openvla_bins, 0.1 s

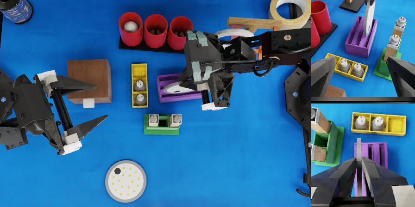R 60 -48 613, -64 20 74, -12 -98 16, 5. L -117 -2 549, 83 -27 48, 38 91 -15, 59. Camera 757, 4 -17 -98

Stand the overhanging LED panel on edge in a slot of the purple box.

128 128 130 127 129 128 0 128 128 128 128 128 128 249
